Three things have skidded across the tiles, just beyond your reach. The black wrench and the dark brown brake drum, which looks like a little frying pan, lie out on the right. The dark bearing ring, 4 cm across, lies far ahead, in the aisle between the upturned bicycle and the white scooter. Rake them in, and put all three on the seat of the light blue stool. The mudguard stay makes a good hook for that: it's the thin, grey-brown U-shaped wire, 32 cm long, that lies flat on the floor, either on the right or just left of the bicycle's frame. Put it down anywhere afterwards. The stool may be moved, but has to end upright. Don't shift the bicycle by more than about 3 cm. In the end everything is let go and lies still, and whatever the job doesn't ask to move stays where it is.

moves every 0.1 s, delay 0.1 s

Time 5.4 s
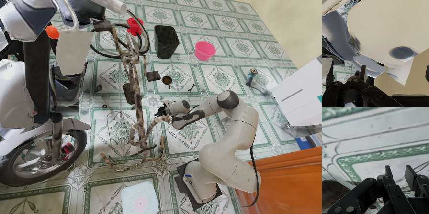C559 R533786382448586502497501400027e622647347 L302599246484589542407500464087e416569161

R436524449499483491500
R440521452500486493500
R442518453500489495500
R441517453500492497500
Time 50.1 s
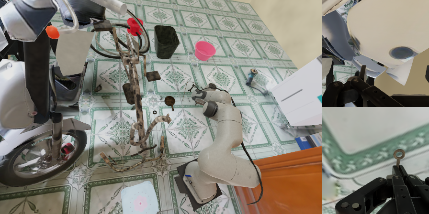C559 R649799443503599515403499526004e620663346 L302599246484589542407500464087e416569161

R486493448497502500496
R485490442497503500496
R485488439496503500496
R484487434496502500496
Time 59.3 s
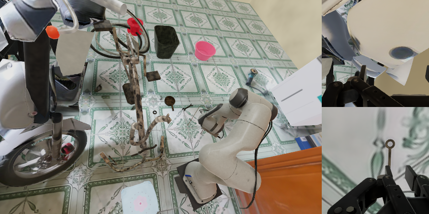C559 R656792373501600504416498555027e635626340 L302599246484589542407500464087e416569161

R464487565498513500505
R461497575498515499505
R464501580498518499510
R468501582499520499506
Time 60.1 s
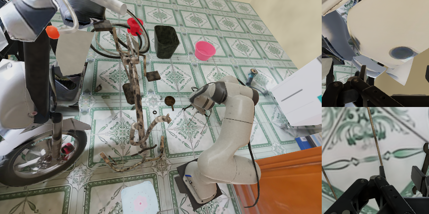C559 R632780415498600500435499576044e610625348 L302599246484589542407500464087e416569161

R484522554500509499510
R489536543501507498505
R495544529501505498500
R497545520501504498500
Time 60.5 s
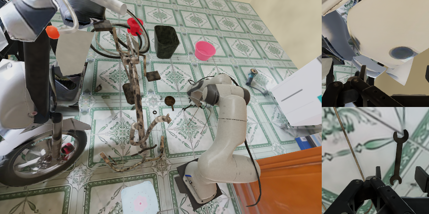C559 R628782426498600499440499580055e605632350 L302599246484589542407500464087e416569161

R499536514501503498500
R499525512501503498500
R498516511501503499500
R497511510
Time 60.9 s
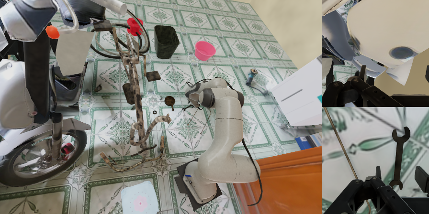C559 R628789428499600499440500580055e605639351 L302599246484589542407500464087e416569161

R497509509
R497510508
R497510506
R497508504
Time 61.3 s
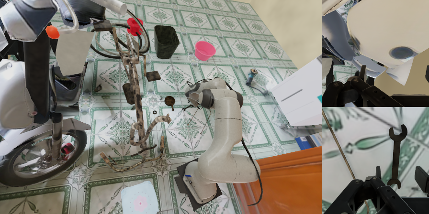C559 R628790429499600500442499581055e605641351 L302599246484589542407500464087e416569161

R498505502
R500502501
R502499501
R502497500
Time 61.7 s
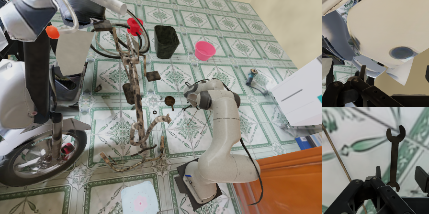C559 R627792430499600500442500582055e604644351 L302599246484589542407500464087e416569161

R501497499
R500498498
R499498498
R499498498
R499498498
R499498498
R499498498
R499498498
R499498498
R499498498
R499498499
R499498499
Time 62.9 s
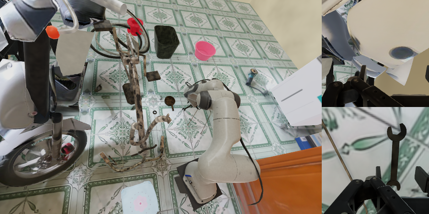C559 R627791430500600500442500582055e604644351 L302599246484589542407500464087e416569161

hold
hold
hold
hold
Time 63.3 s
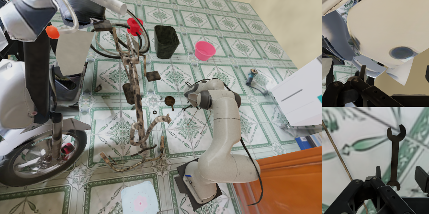C559 R627791430499600500443500582055e604643351 L302599246484589542407500464087e416569161

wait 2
R500508501
R500516501
R500524501
R501532502
R502534505
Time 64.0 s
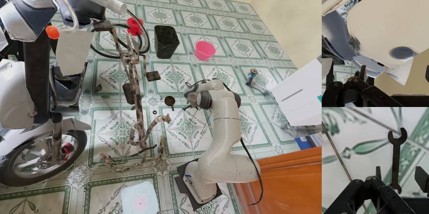C559 R626793428498600499443500582055e604645351 L302599246484589542407500464087e416569161

R502533507
R503528509502499498500
R503523510502499498500
R503518511502499498500
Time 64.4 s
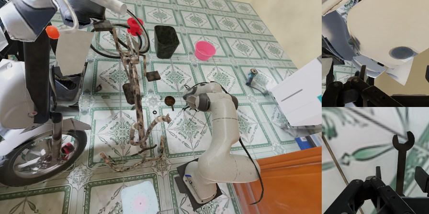C559 R626799427498600498442500582055e604650351 L302599246484589542407500464087e416569161

R503515510
R503513509
R504512508
R504511507
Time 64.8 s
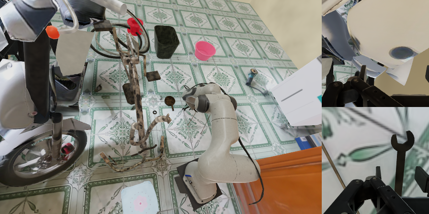C559 R626801428498600499442500581055e604652351 L302599246484589542407500464087e416569161

R504510506
R504510506501500499460
R503510506501500499460
R503508506501500499460
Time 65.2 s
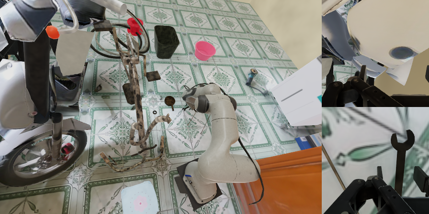C559 R626802428499600499442500581041e605653350 L302599246484589542407500464087e416569161

R502505506501500499460
R502506501500500499470
R502506498500500499480
R501506498500500499490
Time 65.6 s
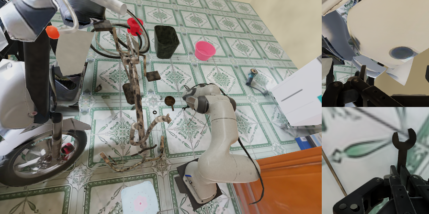C559 R627802430499600501442499581001e605654350 L302599246484589542407500464087e416569161

R499506498
R499505499
R499505498
R499505499
R499505498
R499506498
R499505499
R499505499
R499505498
R499505498
R499505498
R499505498
R499505498
R499505498
R499505499
R499505499
R499505498
R499497498
R499489498
R499488501500500499524
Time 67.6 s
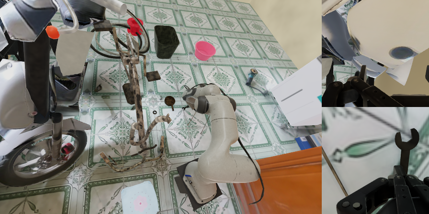C559 R627802430499600501442499581001e605654350 L302599246484589542407500464087e416569161

R498487503500500499524
R498488505500501499540
R498490507500501499532
R498492505499501499523
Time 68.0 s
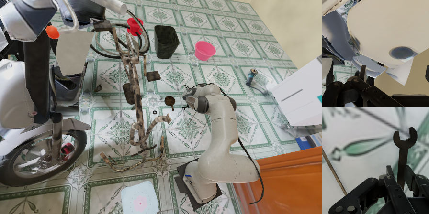C559 R627801431499600501442498581032e605654350 L302599246484589542407500464087e416569161

R498495503499501499514
R498496501498501499505
R498497500
R498497500
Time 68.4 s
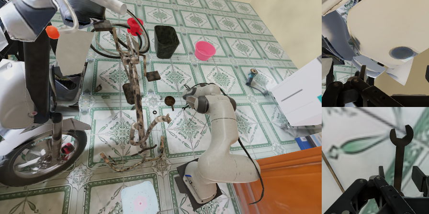C559 R627800432499600502442498582046e605654350 L302599246484589542407500464087e416569161

R498497500
R498497500
R498497500
R499497500
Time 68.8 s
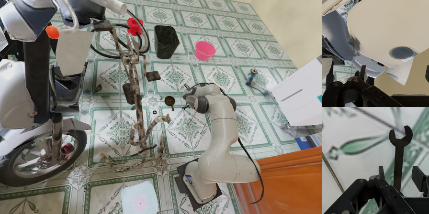C559 R627800432499600501443499582046e605654350 L302599246484589542407500464087e416569161

hold
hold
hold
hold
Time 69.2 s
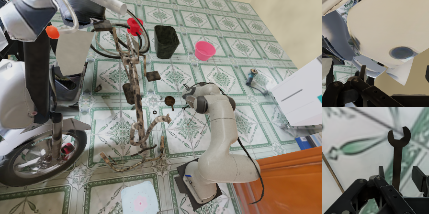C559 R626800432500600500443500582046e604654350 L302599246484589542407500464087e416569161

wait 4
R500502500
R501505500500499501500
R501507500
R501508501
R501509502
R501509502
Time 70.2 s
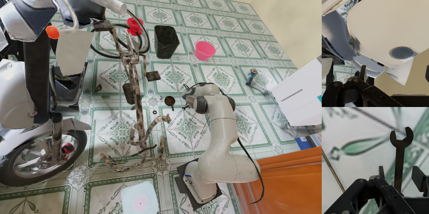C559 R627801432500600499442501582046e604655350 L302599246484589542407500464087e416569161

R501508503
R501508503
R501508503
R501508503
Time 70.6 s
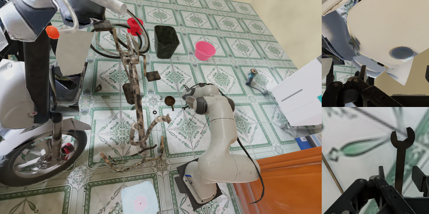C559 R626802432500600499442501582046e604657350 L302599246484589542407500464087e416569161

R501508502
R501508502
R501508502
R501508503
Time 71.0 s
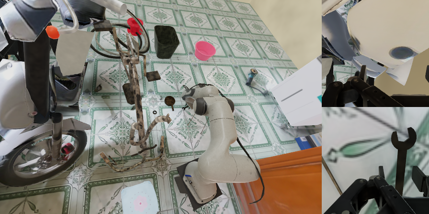C559 R627803432500600499442501582046e604658350 L302599246484589542407500464087e416569161

R501507503
R501508503
R501509502
R500510501
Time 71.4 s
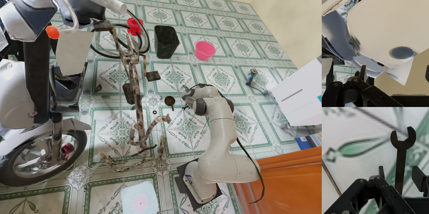C559 R627804432500600499442500581046e604659350 L302599246484589542407500464087e416569161

R500511500
R500513500
R500500500
hold
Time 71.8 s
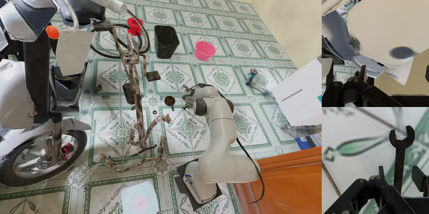C559 R627804433500600500442500581046e604659349 L302599246484589542407500464087e416569161

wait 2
R500500500500500500492
R500499500500500500492
R500499499500500500460
R500499498500500500462
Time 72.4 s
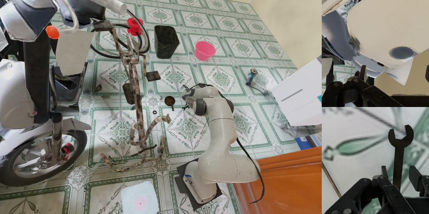C559 R627803433500600500442500581035e604659350 L302599246484589542407500464087e416569161

R500500498500500500466
R500500498500500500468
R500500498500500500468
R500500498500500500468
R500500498
R500500498
R500500498
hold
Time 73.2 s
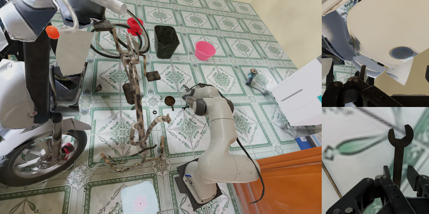C559 R627803433500600500442500581032e604659350 L302599246484589542407500464087e416569161

hold
hold
hold
hold
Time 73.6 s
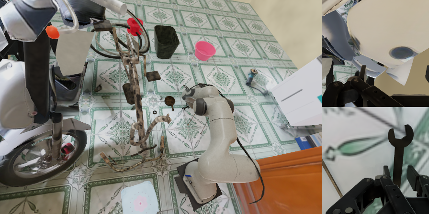C559 R627803432500600500442500581032e604659350 L302599246484589542407500464087e416569161

hold
R497482496500498501490
R494465491500496501490
R486441476500489503490
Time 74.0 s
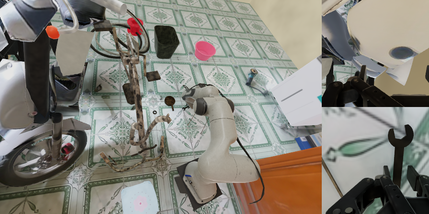C559 R626802431500600500441500581032e604653350 L302599246484589542407500464087e416569161

R478420463499482504490
R470409448498477505490
R466407430496475506490
R464417406493475506490
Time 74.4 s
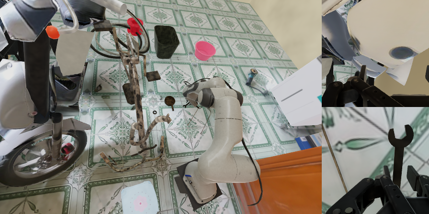C559 R619778432497600505427494568032e603631349 L302599246484589542407500464087e416569161

R465429386490475506490
R466438377489476504490
R467438381490477504490
R468431397493479503490
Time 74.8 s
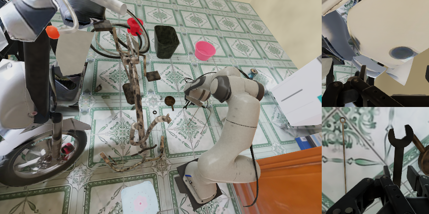C559 R607759404491599495412495548032e602602339 L302599246484589542407500464087e416569161

R470420419497481502490
R472413434499482501490
R472411439500484501490
R471411439499485501490
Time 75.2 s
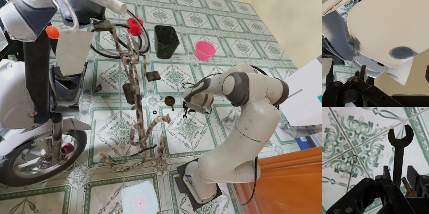C559 R596740381491599489405495529032e599581321 L302599246484589542407500464087e416569161

R470412439499487500490
R471412440500488500490
R470413441501489500490
R470413440501491500490
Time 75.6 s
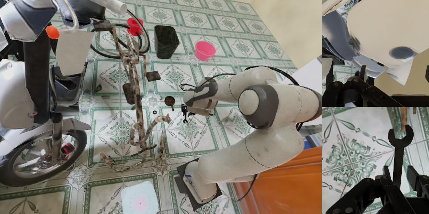C559 R585718361493598484401495514032e596567294 L302599246484589542407500464087e416569161

R469414440502492499490
R468415439503493499490
R467416438505494500490
R465418436506495501490
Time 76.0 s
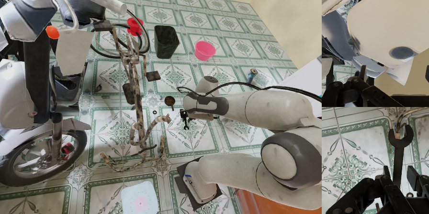C559 R577698340499598481400499503032e598564259 L302599246484589542407500464087e416569161

R462420433507495502490
R460424429508495503490
R458428426509495504490
R456436422510494504490
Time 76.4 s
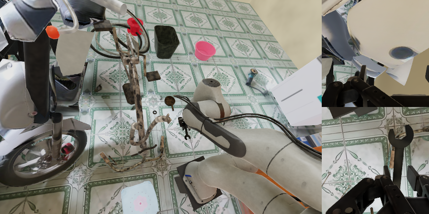C559 R569680318504598483400504496032e608577225 L302599246484589542407500464087e416569161

R454442418510494505490
R450456414510493506490
R447466410509493506490
R444487411507492507490
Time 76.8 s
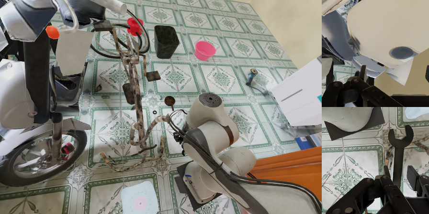C559 R558670295507599492401506491032e625599208 L302599246484589542407500464087e416569161

R441504413506492506490
R440524419503492506490
R438537424501492505490
R437549432499492505490
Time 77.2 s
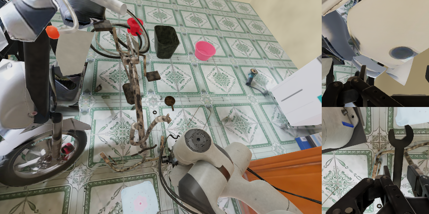C559 R545679274505600501401506487032e638610207 L302599246484589542407500464087e416569161

R436556433497492504490e475461506
R436563430494492503490e455451502
R436567427493492502490
R435569421491492502490
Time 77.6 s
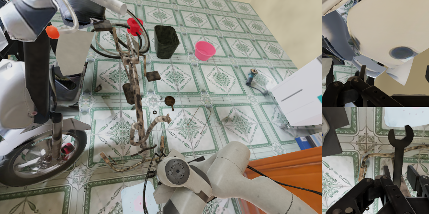C559 R532700266502600509402504483032e633607206 L302599246484589542407500464087e416569161

R434572415489492502490
R433574411487492502490
R433575408486492502490
R434576408486492503490
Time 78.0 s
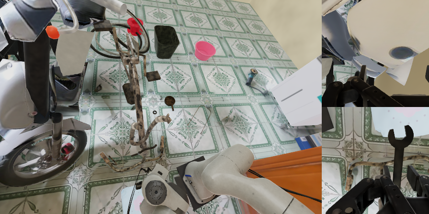C559 R522724255504599511402506479032e614604200 L302599246484589542407500464087e416569161

R435577409487492504490
R441573416488492505490
R445568424490492505490
R453554436492493505490
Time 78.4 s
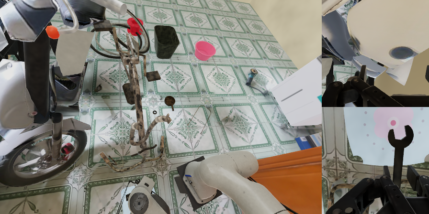C559 R513748243505600506403506477032e595612195 L302599246484589542407500464087e416569161

R459541444492493506490
R463523448492494506490e489521495
R466509448491494506490
R468500446490494506490
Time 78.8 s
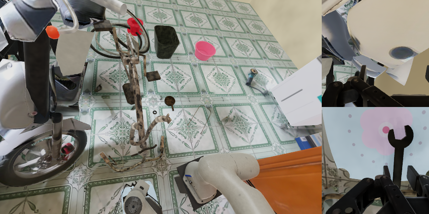C559 R510759242505599509403507476032e589622191 L302599246484589542407500464087e416569161

R468495445489495507490
R469495445489495506490
R470495445489495506490
R475494451491495505490
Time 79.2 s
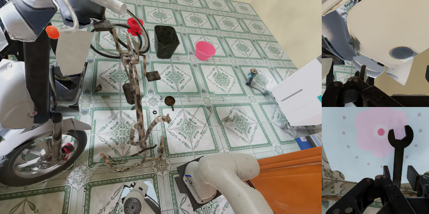C559 R507759238503600506404504474032e589623191 L302599246484589542407500464087e416569161

R482494464493497504490
R490494478495498502490
R497495490
R501497497
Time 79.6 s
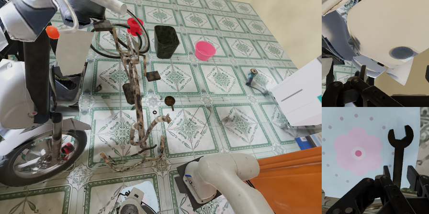C559 R502758228499600500404499471032e589622191 L302599246484589542407500464087e416569161

R503499500
R504500502
R504501503
R504501502
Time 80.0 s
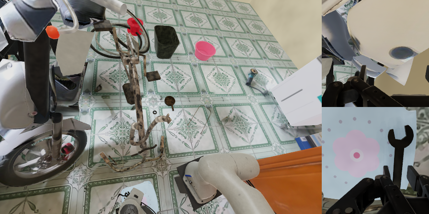C559 R502758228499600499404499471032e588621192 L302599246484589542407500464087e416569161

R503501501
R502501500
R502501499
R502501499
hold
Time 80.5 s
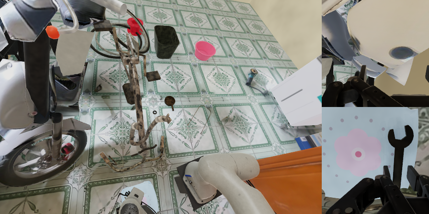C559 R502758228499600499404499471032e589621192 L302599246484589542407500464087e416569161

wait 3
R500504500
R501509499
R501516498
R499521499
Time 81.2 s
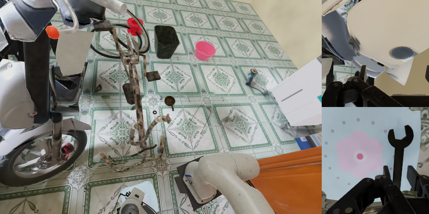C559 R504759228500600498404500471032e588621192 L302599246484589542407500464087e416569161

R496520501
R492518503
R490514504503499502490
R490512505503499502490
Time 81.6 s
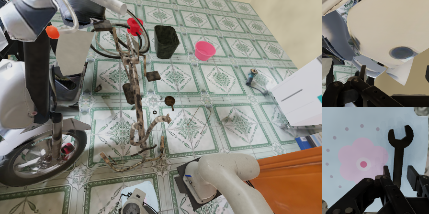C559 R505763227501600497404500471032e587622191 L302599246484589542407500464087e416569161

R490510505503499502490
R491509505503500501490
R491508505503500501514
R491508505503500501513
